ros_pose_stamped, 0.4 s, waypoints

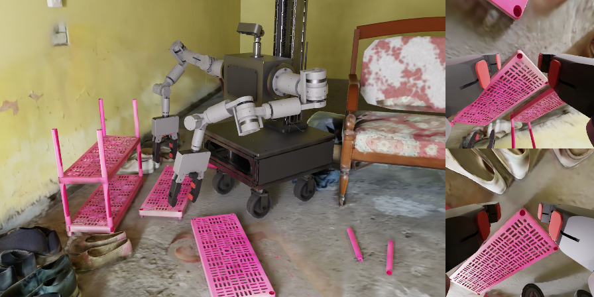R 222 -658 96, 5 -5 -100, -99 -11 -4, 106. L 418 -49 108, 18 -19 -97, 98 8 17, 106. Camera 1239 1547 1042, -52 -78 -34, -83 56 0
right_pose: {position: {x: 0.2219, y: -0.6576, z: 0.0959}, orientation: {x: 0.745, y: -0.666, z: 0.034, w: 0.001}}
right_gripper: {position: 0.1060}
left_pose: {position: {x: 0.4177, y: -0.0492, z: 0.1080}, orientation: {x: 0.678, y: 0.723, z: -0.007, w: 0.131}}
left_gripper: {position: 0.1060}

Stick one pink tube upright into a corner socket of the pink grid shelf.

right_gripper: {position: 0.1058}
left_pose: {position: {x: 0.4244, y: 0.0172, z: 0.0997}, orientation: {x: 0.537, y: 0.838, z: -0.048, w: 0.084}}
left_gripper: {position: 0.1056}
